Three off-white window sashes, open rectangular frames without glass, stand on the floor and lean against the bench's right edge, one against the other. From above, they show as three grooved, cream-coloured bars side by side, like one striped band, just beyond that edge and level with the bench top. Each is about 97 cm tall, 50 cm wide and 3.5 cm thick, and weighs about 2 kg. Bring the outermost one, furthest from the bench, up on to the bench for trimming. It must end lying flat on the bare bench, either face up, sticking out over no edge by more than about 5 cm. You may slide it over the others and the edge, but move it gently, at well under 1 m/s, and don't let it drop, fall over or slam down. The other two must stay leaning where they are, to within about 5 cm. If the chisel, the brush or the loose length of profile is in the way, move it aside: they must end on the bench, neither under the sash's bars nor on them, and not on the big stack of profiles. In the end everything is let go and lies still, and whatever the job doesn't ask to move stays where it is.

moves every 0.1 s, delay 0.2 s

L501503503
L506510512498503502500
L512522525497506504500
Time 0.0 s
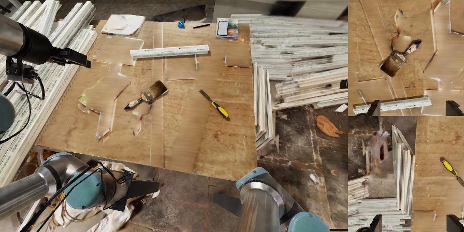C565 R618588307507588547401500516088 L418586340510588546402501519087

L519539541494510507500
L524558556492514510500
L528578568490518512500
L529599576488522513500
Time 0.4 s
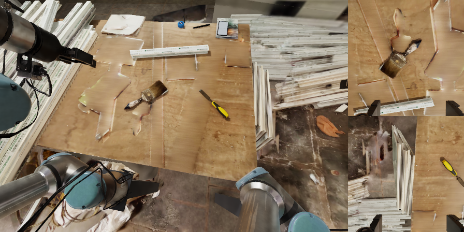C565 R618588307507588547401500516088 L421590345509590544403498523087

L522583560490518510500
L520598560488519510500
L516614558487521510500
L512594545489517508500
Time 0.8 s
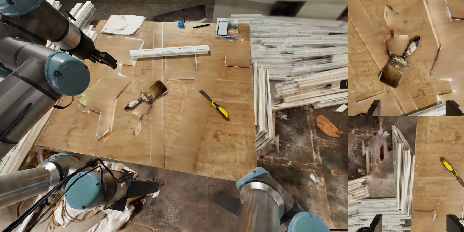C565 R618588307507588547401500516088 L428610362506594535408492538087

L509612544488520508500
L506626539487522508500
L503603529489518506500
L500618524488519506500
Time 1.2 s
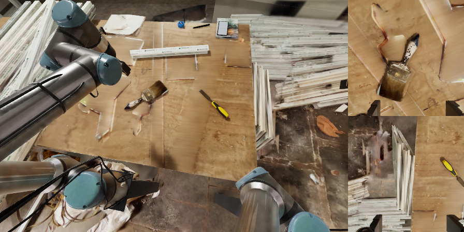C565 R618588307507588547401500516088 L431634374504597525416490553087

L496625517487520505500
L495601511490516504500
L492608506489517503500
L490606500489517502500
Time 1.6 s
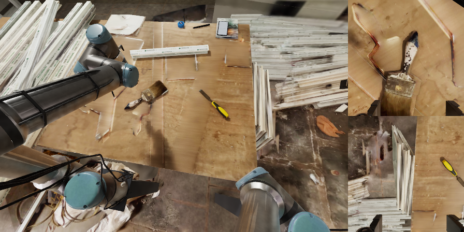C565 R618588307507588547401500516088 L432662381502599514427491567087

L489605495489516502500
L489595492490515501500
L490574492493511501500
L493549493495508501500
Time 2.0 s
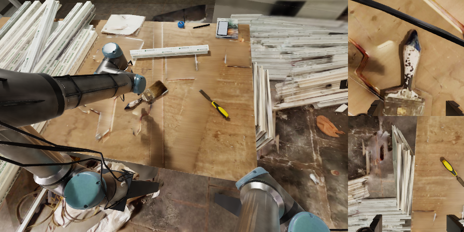C565 R618588307507588547401500516088 L430687382501600505437496577087

L495529495497504500500
L497515497
L498508498
L499504499
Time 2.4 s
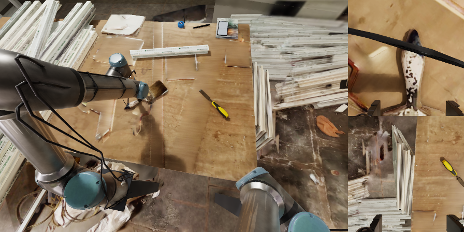C565 R618588307507588547401500516088 L428701380500600501443500582087

L499503499
hold
hold
hold
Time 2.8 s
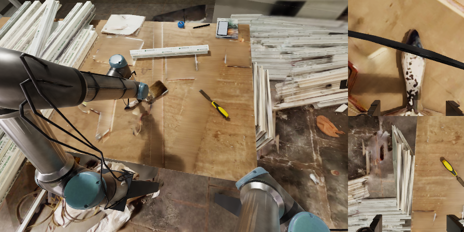C565 R618588307507588547401500516088 L428703380501600500443500582087

hold
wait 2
L500503500500500501485
L500506501500500501485
L501510501500500501485
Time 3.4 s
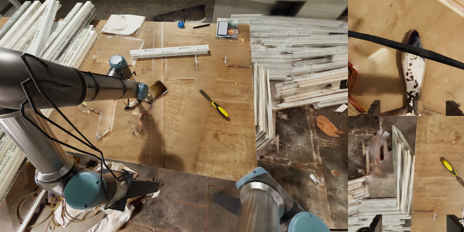C565 R618588307507588547401500516088 L428703380501600500443501582087

L501511501
L501512501500500500491
L501511501
L501510501
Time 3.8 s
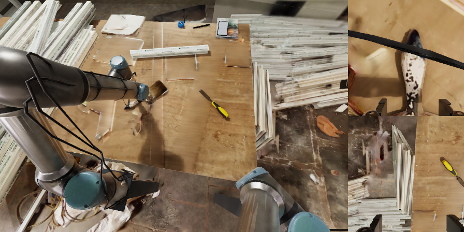C565 R618588307507588547401500516088 L428705380500600500443500582072

L501510500
L501509500
L500508500
L500507500
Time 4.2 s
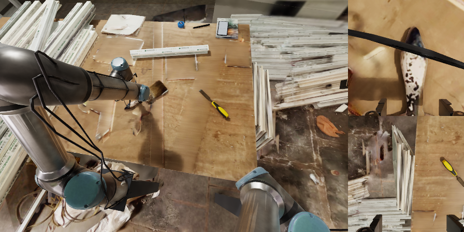C565 R618588307507588547401500516088 L428707380500600500443500582073

L500506500
L500506500
L500505501
L500505501
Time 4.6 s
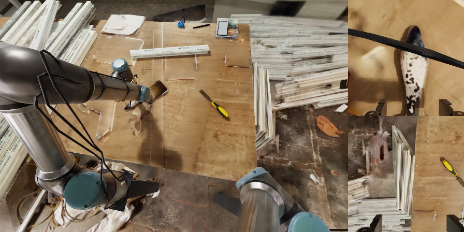C565 R618588307507588547401500516088 L428709380500600500443500582073

L500505501
L501504501
L501504501
L501504501
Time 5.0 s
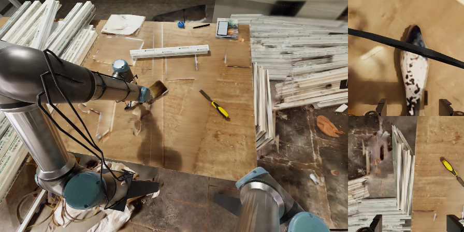C565 R618588307507588547401500516088 L428710380500600500443500582073

L501504501
L501504501
L501504501
L501504501
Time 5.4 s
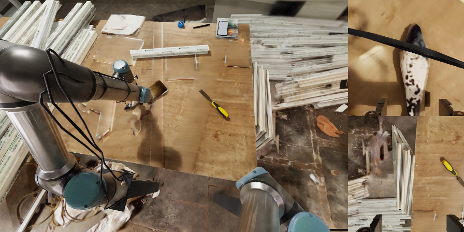C565 R618588307507588547401500516088 L428711380500600500443500582073

L501503501501501500460
L501502501501501500460
L500501501501501500460
hold
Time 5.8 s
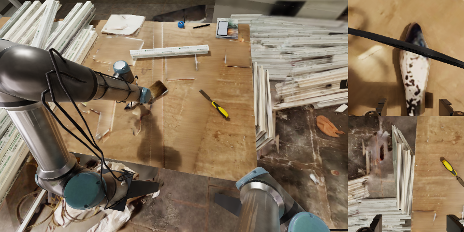C565 R618588307507588547401500516088 L428712380500600500443500582073

L500500500500500500460
L500500500500500500460
L501500500500500500463
L501500500500500500465
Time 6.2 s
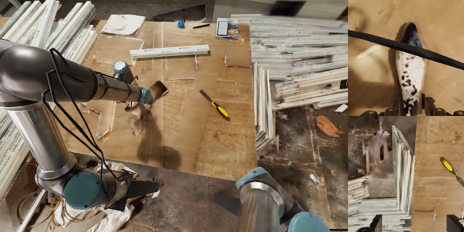C565 R618588307507588547401500516088 L428712381500600500444500583036

L501500500500500500466
L501500500500500500466
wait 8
L494485499
L489471499
L484456499499499500490
L481446500
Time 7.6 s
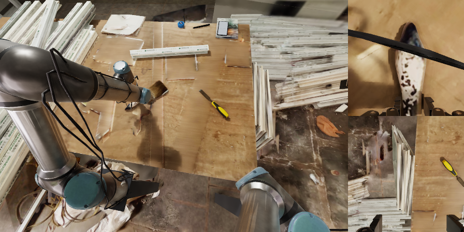C565 R618588307507588547401500516088 L428712380500600500444500583034

L485455501
L489467501
L493480501
L496489502
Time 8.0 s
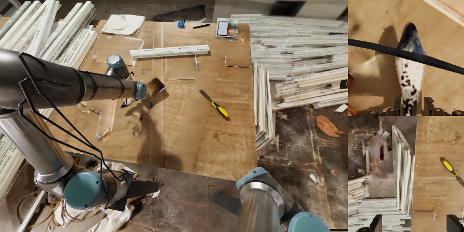C565 R618588307507588547401500516088 L424702380500600499443501582034

L498493502
L499495502
L500497502
L500498501
